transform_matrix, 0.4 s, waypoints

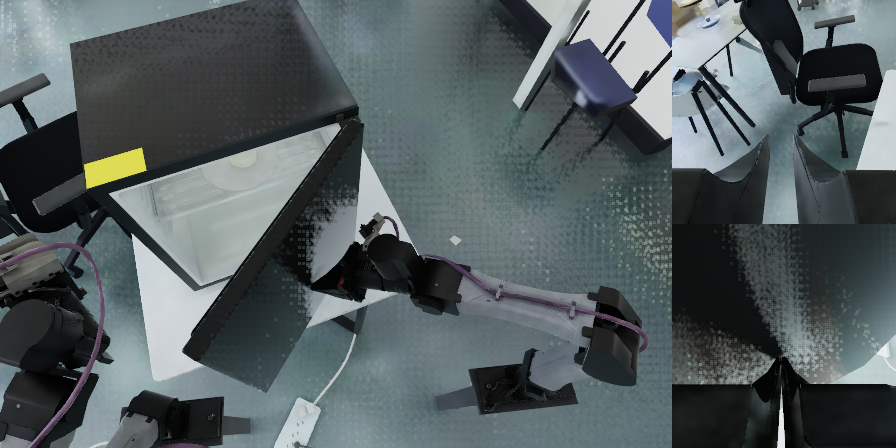R 209 51 232, 36 81 -47, -22 -41 -88, 0. L 211 491 409, 75 67 1, 64 -72 -26, 17. Camera -46 41 965, 46 -5 -88, -10 -99 0
right matrix: 0.904 -0.222 0.365 0.209 -0.426 -0.411 0.806 0.051 -0.029 -0.884 -0.467 0.232; gripper: 0.000
left matrix: 0.169 0.645 0.746 0.211 -0.200 -0.718 0.666 0.491 0.965 -0.262 0.008 0.409; gripper: 0.017

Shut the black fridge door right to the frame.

right matrix: 0.759 -0.219 0.613 0.260 -0.649 -0.326 0.687 0.080 0.050 -0.920 -0.390 0.247
left matrix: 0.174 0.645 0.744 0.211 -0.204 -0.716 0.668 0.490 0.963 -0.268 0.007 0.408
